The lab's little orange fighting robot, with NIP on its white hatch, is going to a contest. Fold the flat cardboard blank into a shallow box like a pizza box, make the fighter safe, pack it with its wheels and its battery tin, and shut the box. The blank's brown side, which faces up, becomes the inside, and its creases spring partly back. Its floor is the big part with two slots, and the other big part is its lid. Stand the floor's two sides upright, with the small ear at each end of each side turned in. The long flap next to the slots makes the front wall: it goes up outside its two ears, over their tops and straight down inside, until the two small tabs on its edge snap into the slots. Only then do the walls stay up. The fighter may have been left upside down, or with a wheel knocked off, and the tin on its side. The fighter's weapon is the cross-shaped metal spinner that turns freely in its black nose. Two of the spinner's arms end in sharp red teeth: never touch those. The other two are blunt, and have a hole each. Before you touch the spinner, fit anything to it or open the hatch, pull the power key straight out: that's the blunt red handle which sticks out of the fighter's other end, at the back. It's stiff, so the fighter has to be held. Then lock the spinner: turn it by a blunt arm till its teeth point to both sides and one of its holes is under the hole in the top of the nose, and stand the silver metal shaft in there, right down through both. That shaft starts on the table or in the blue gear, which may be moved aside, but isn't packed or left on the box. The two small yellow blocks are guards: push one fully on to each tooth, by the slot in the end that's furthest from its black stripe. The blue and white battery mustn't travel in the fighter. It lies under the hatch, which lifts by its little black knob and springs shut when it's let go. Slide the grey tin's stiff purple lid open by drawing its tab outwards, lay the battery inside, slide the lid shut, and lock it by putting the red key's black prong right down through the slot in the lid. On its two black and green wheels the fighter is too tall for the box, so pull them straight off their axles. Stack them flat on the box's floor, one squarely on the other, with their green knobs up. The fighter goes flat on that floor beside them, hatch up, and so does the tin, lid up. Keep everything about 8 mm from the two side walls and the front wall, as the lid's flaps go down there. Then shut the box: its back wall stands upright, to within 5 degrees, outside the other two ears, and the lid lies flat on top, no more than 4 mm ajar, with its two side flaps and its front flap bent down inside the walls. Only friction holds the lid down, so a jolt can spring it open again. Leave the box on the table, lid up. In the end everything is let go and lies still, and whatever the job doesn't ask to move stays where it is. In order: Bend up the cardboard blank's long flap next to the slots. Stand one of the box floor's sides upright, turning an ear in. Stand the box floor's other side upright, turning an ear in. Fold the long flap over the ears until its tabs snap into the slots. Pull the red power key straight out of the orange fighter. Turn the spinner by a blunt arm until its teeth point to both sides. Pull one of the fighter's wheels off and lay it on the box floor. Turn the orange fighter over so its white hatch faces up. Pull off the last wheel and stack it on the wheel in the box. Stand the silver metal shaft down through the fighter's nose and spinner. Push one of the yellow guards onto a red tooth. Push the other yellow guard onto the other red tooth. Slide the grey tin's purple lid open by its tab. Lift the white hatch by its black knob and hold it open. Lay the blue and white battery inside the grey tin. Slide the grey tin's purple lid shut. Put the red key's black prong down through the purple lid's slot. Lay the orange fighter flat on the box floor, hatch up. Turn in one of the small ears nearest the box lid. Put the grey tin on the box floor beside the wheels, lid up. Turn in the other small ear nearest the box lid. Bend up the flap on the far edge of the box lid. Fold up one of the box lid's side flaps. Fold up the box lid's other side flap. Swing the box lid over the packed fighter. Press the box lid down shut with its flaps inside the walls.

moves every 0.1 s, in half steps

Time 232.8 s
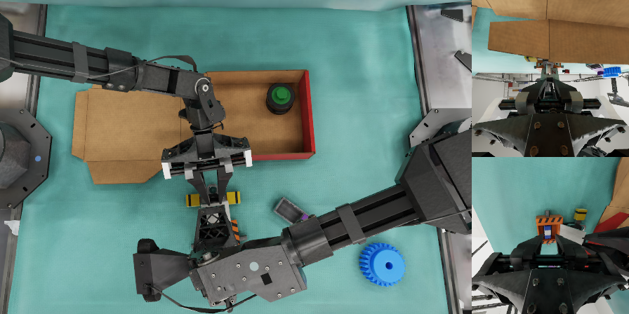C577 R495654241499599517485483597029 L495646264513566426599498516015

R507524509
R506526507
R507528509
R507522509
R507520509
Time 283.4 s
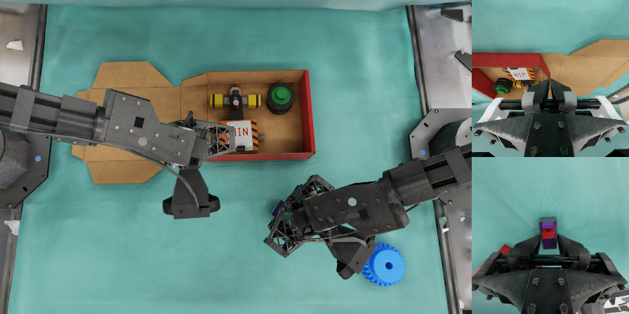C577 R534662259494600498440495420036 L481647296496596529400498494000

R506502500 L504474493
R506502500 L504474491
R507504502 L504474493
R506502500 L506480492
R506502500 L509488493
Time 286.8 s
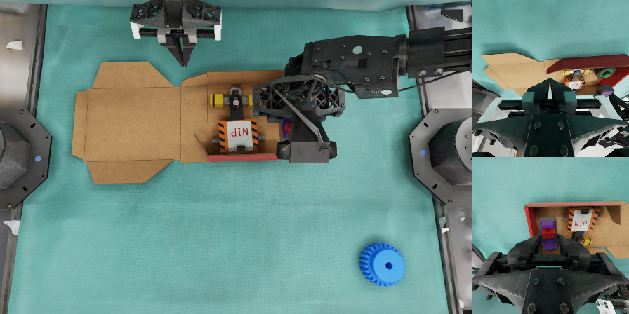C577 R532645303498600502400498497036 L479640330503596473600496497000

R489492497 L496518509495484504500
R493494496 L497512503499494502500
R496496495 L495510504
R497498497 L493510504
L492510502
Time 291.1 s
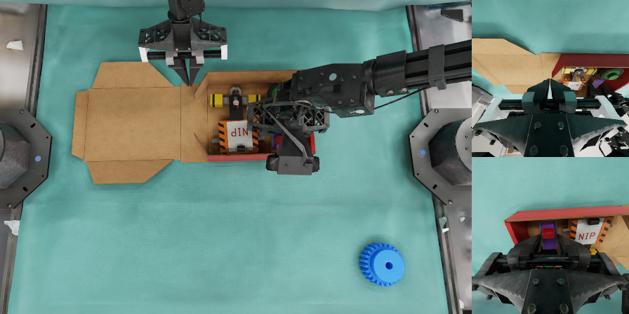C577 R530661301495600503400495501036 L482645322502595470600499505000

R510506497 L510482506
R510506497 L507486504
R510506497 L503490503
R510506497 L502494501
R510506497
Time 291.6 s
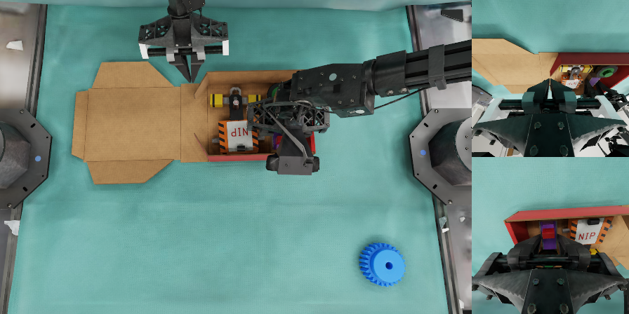C577 R530661301495600503400495501036 L483643323504596472600497505000

R510506497
R510506497
R510506497
R508504498499502496514 L456490498507498494514
R506502498 L412480496513498488507
R504500499499500498507 L374486494518498482506
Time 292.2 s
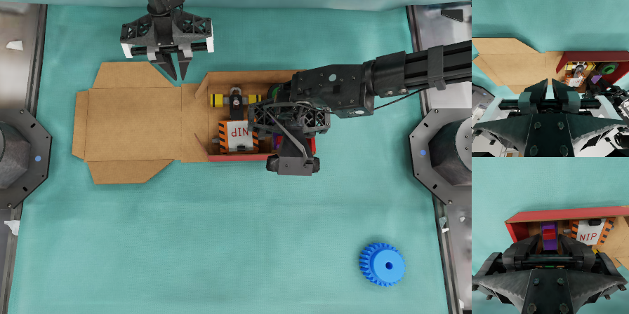C577 R531661301496600503400496501047 L474639323510597477599491506008

R501496502 L356500491518498482500
R499472502 L351516486518498482507
R499446502 L350522484517498481506
R494414502 L350530484518496482508
R488394503 L349534482516496483505
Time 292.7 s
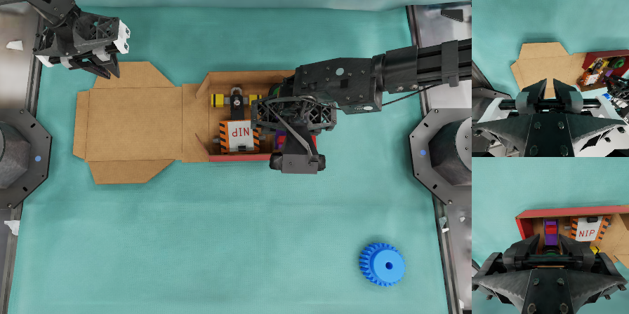C577 R533654301499600502400499501046 L442638322527596494596473504016

R478394496496514509500 L353542481516496483508
R472402489493528512500 L355548481514496484506
R456426475485554521500 L391554481509496487505
R447448465479572529500 L425556484502494493500
R439462459476582532493 L468558482
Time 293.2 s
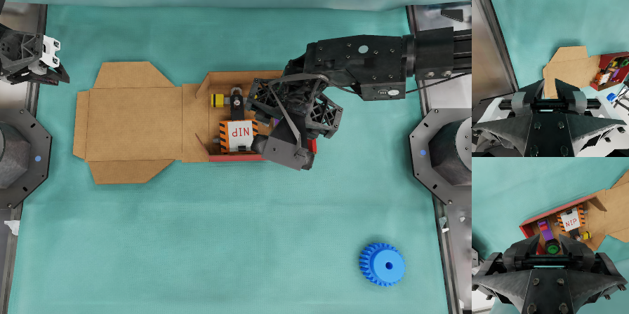C577 R526641295489599495408492538045 L418645321538592508593462502024

R437464455476584534493 L489556484494500500500
R441468454476584532492 L499544484490502501500
R443470454476584532500 L499530484490502503500
R444470456476584532495 L497522482490502503500
R442470456476584532500 L497520482490502503500
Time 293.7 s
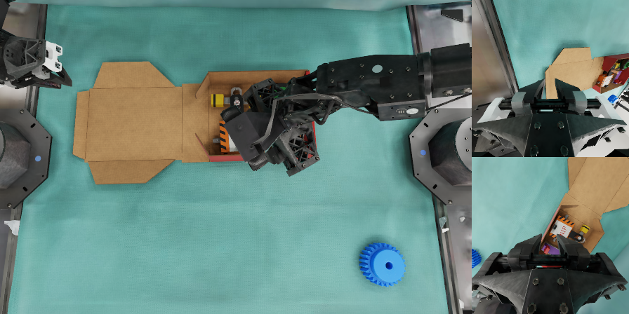C577 R514637284465593493456490589035 L417648321538592509592461502024

R442468456478582531495 L497520482490502503500
R442468458478582531500 L497520482490502503500
R459470474488550524500 L499514488494502502500
R476476490498516515500 L500510492
R487482504503500510500 L500506494
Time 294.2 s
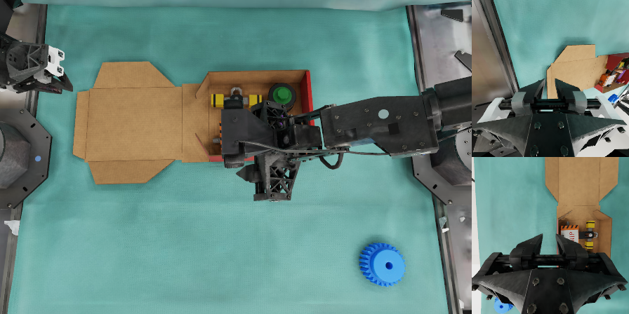C577 R505634276452587501498498600031 L417651319538593505593462504024

R490486507502500506500 L499502496
R491484507502502506500
R491484507502502506500
R491486507
R493486504
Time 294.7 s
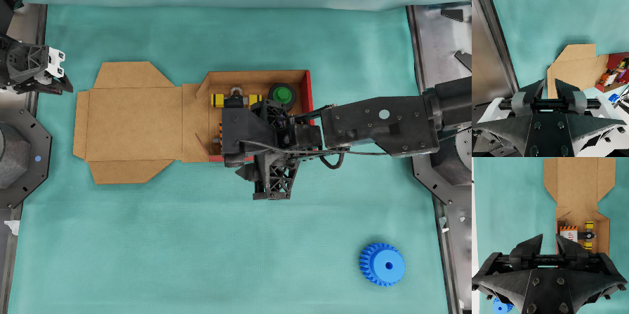C577 R505634277450587501498497600031 L417651319538593505593462503024

R494488502
R495492504
R497496503
R497496503
R498496501
R496496501
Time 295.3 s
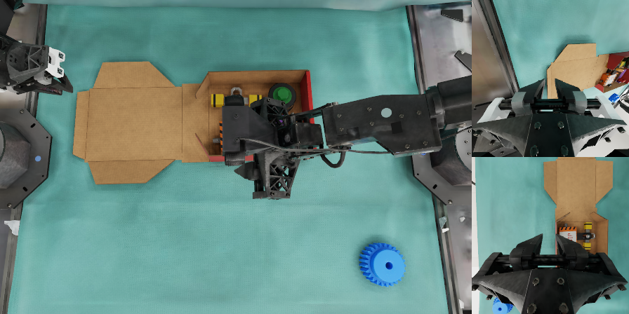C577 R505633277449586502499497600031 L417651319538593505593462503024

hold
hold
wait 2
L504518499
L506536500
L510546499
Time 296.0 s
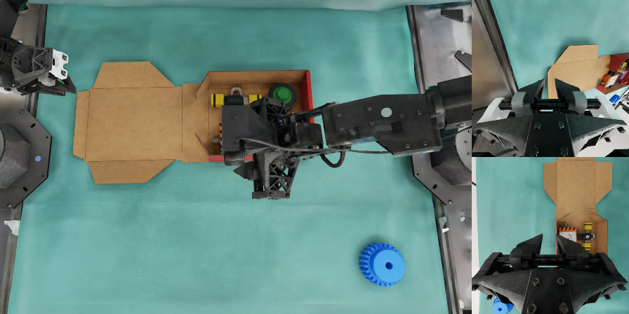C577 R504633277449586502499497600031 L418654319538592505593462503024

L512544497
L512540497
L512538497
L507526496
L503512497
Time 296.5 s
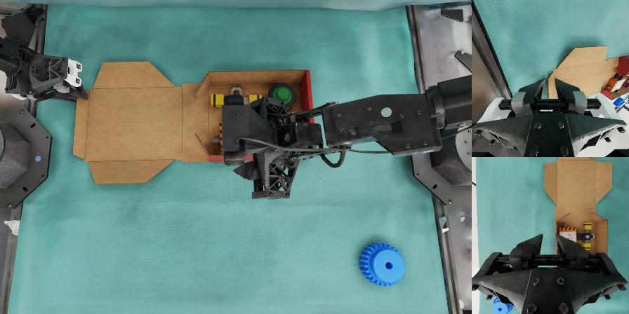C577 R504633277449586502499497600031 L420661320538593505593462503024

L505502496499500504490
L507498496498500509490
L510494497499502511487
L512492505501502512492
L512490507502502522490
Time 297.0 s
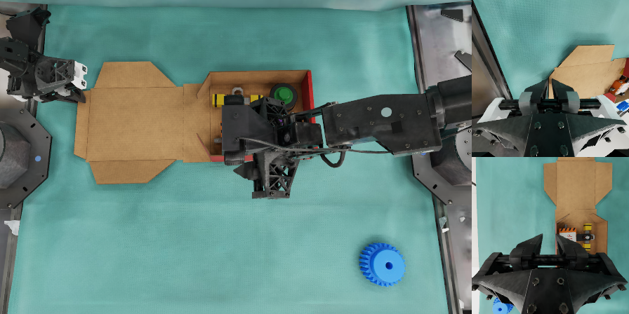C577 R504633277449586502499497600031 L421662318530595503595470505007

L515490508502504535493
L517492508501506554494
L515494510500506566495
L515496510500506575495
L515498508501506579495
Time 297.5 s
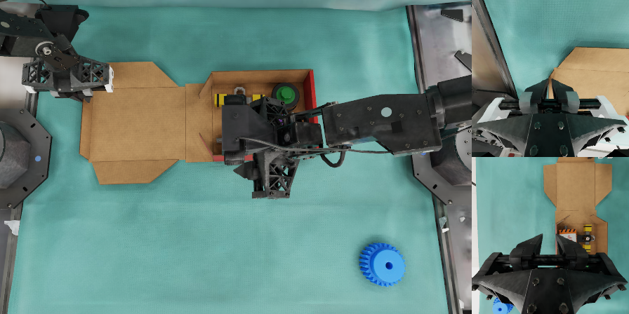C577 R504633277449586502499497600031 L425661318485599500599515505006

L512502507500506579495
L512506507500504579495
L510510506498502575495
L509514504499500571495
L505514505500500544495
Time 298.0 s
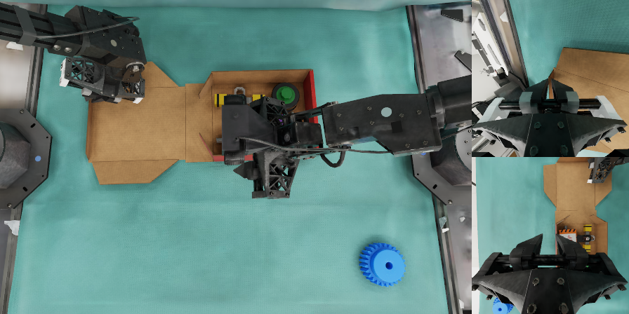C577 R504633277449586502499497600031 L428662318435576499576565501006

L501514504502500520495
L495512504502498479514
L492512502504496449500
L488504503506496432500
L491492505506496427495
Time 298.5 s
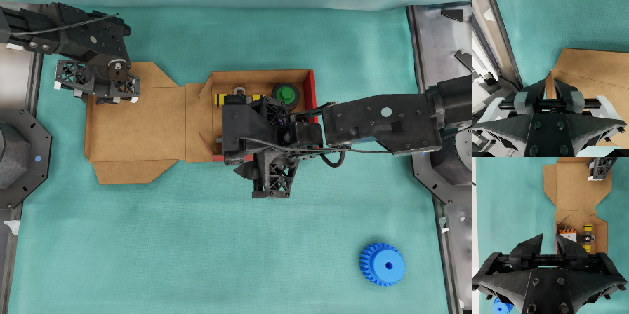C577 R504633277449586502499497600031 L427664318450586499586550501018

L490490503506496427500
L488490501506496427504
L492492502505496453505
L494494502504494478500
hold
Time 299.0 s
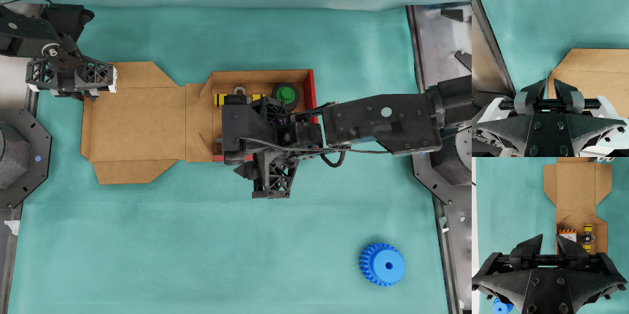C577 R504633277449586502499497600031 L425661319489599502599511503018

hold
hold
hold
hold
hold
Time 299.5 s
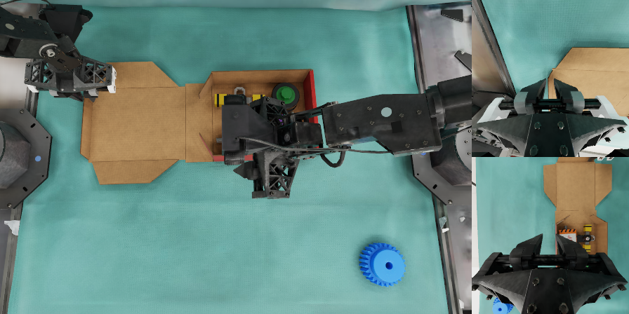C577 R504633277449586502499497600031 L425661319490600502599510504018

hold
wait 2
L505466503
L509432502
L525416514492524492500
L538418525485550483500
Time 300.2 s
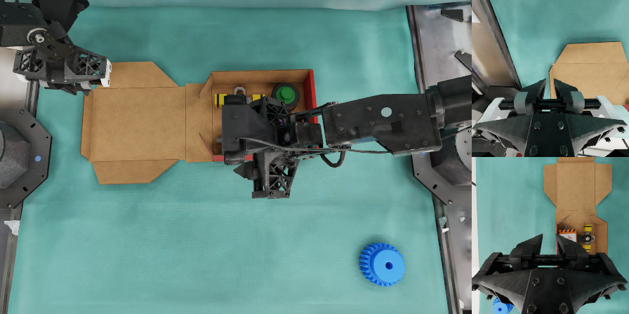C577 R504633277449586502499497600031 L426651319492600500599508493018

L549438540478574473507
L555452547474586468507
L560468552471592464508
L560476552469594465505
L560486552469594463507
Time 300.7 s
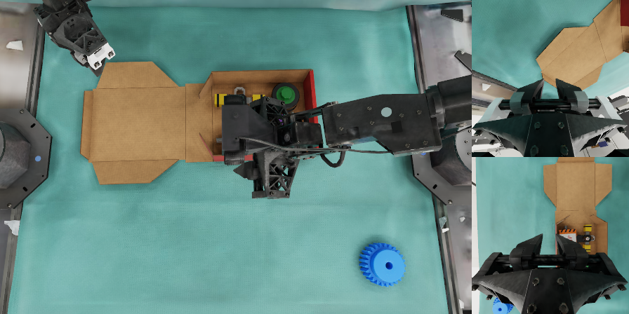C577 R504633277449586502499497600031 L433644327506598481574483435028

L560490552469594463505
L558502550469596465507
L557510546469596465500
L543516534478564475500
L529520523487532485500
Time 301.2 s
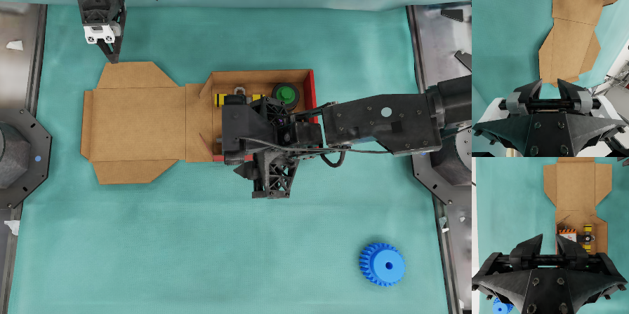C577 R504633277449586502499497600031 L441647337503588453507453412037

L519520515496510493500
L515520510500504494500
L513508509503500495500
L512500507
L511494503
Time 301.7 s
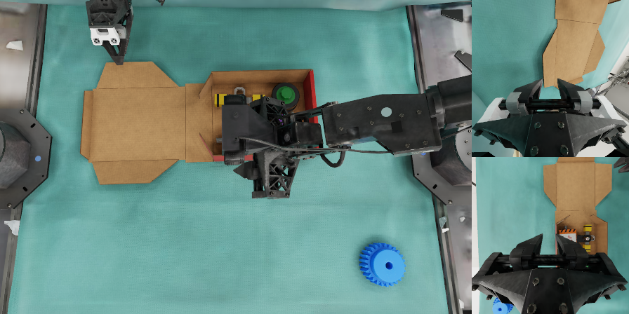C577 R504633277449586502499497600031 L442651339503588452504452412037

L509494504
L509492504
L509492504
L509492504
L507494502
L504496501
L502496501
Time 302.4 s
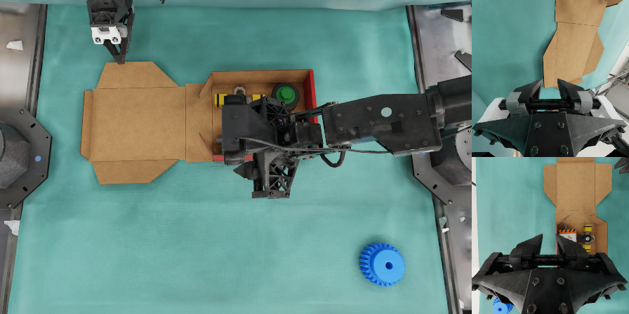C577 R504633277449586502499497600031 L443651339504588452504452412037

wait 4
L504516499
L506534498
L506542492
L501542483
L499540475
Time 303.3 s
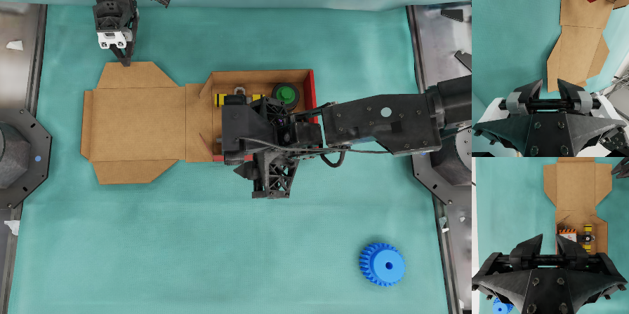C577 R504633277449586502499497600031 L444655340506589454503454411037

L496540472
L496530478
L493520483
L493506477499500502486
L494496471503500503486
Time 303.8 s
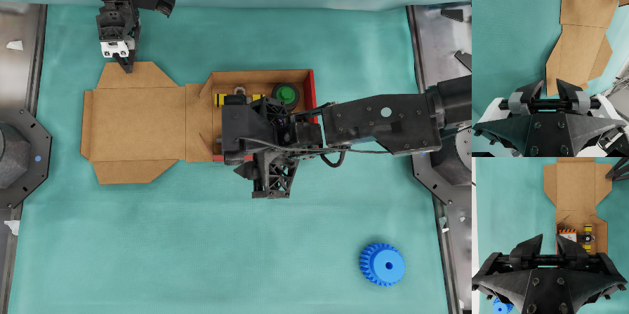C577 R504633277449586502499497600031 L444658337506589454503454411028

L495486468507500502478
L497480466509500504485
L498482465522500504483
L498486463534502503490
L497492461553504504495
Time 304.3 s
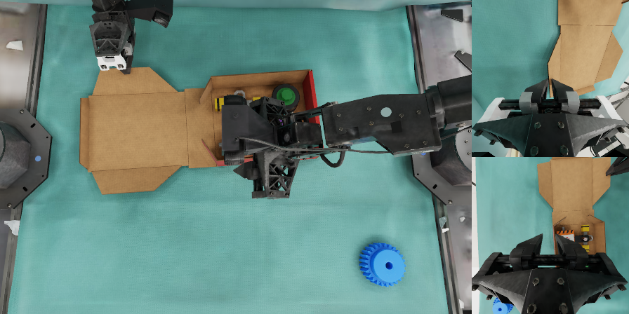C577 R504633277449586502499497600031 L444654332505595471506470405006

L497498461568504506495
L499504461576504505495
L500508463578508505496
L499514467574510504496
L498516471570510505496
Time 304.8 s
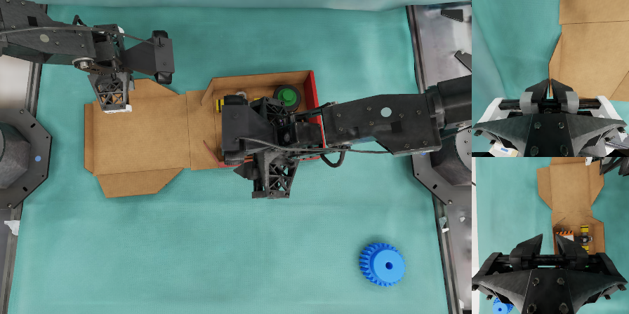C577 R504633277449586502499497600031 L445653323502596526508526404005

L497516482543510506496
L495518489518510505496
L492518500487506506514
L490518507468504505506
L491514513455498502511
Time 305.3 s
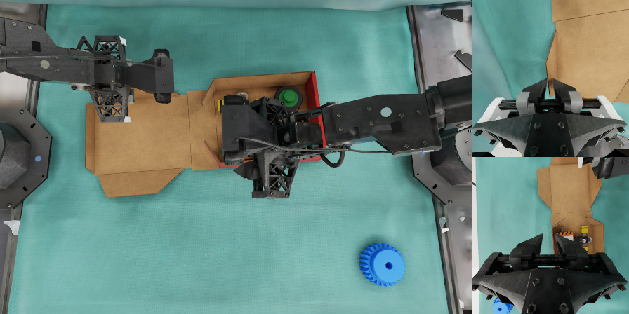C577 R504633277449586502499497600031 L445654322502596527500527404013

L495506520452494499505
L497506513468494499500
L500508506485492498500
L502510499496496501500
L500510500
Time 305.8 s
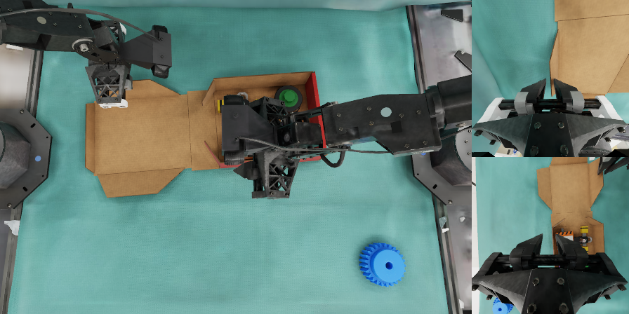C577 R504633277449586502499497600031 L445653324503599511503511401017

L498508501
L499508502
L498508501
L501504502
hold
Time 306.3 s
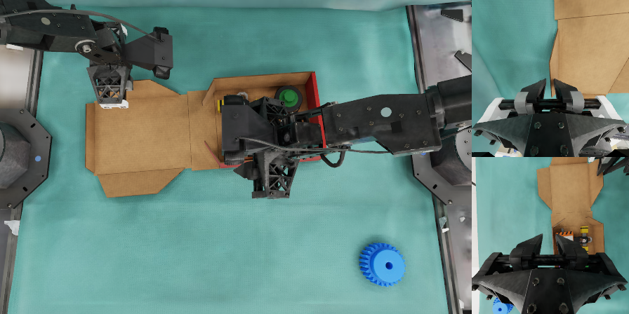C577 R504633277449586502499497600031 L444654324502599511503511401017

hold
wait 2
L501504496485498498500
L502506491472496497500
L499508490462490498500
L499506490460488497500
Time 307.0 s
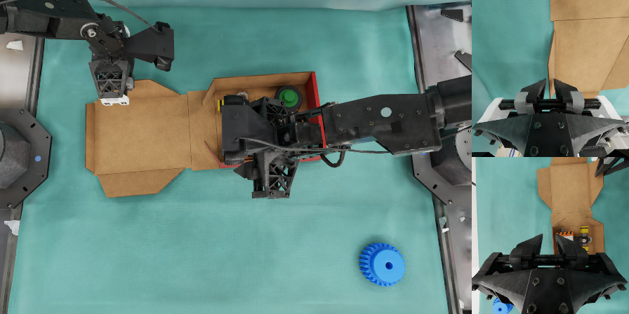C577 R504633277449586502499497600031 L445655323503600495505495400017

L501506489460490497500
L501506489460490497500
L500502492472494497500
L499500496485496498500
L499498496496500499483
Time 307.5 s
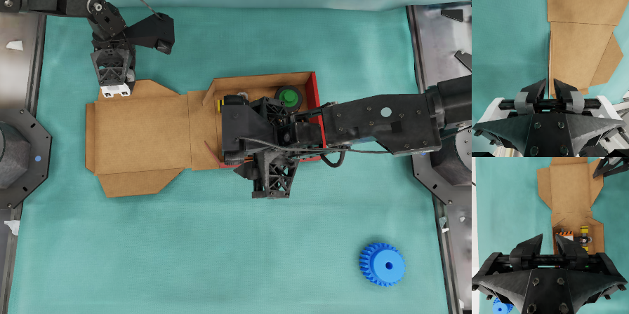C577 R504633277449586502499497600031 L445656322505597476510475404012

L499498498498500499483
L499498498498500499494
hold
hold
hold
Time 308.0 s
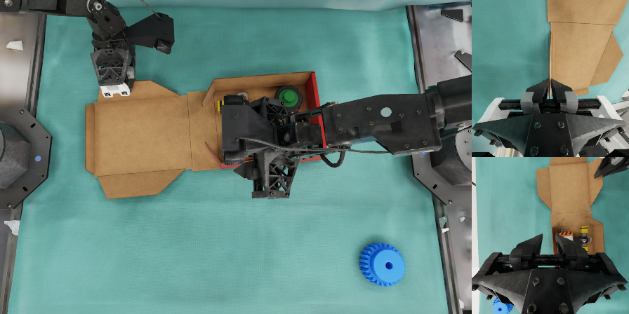C577 R504633277449586502499497600031 L445656322505597475510475404003

hold
hold
L500498494521500502498
L501498487545500506498
L501500481560502506498
L500502479562504505498
